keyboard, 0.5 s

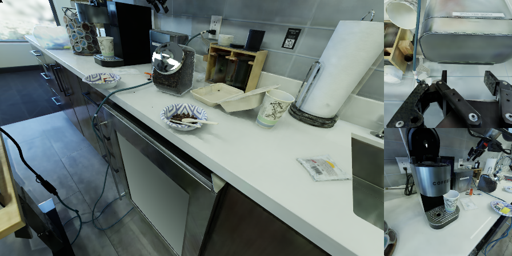R -148 -29 949, 47 75 46, -71 1 71, 64. Camera 282, 5 56 82, 100 -10 0

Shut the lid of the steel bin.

> a10 r4 s11 k1 j1 x1
